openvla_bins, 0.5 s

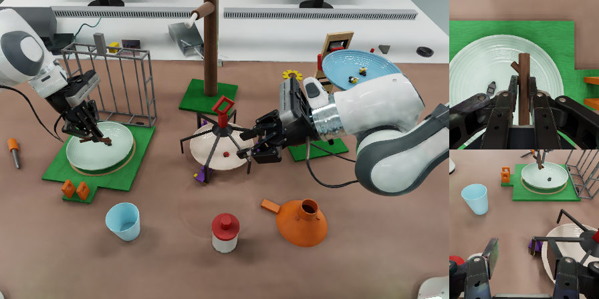R 44 -10 678, -82 27 50, 14 -76 64, 52. L -369 -37 830, 33 70 63, -16 70 -70, 12. Camera 728, 3 -65 -76

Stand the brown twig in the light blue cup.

128 128 128 128 128 128 157 147 146 98 102 64 108 0
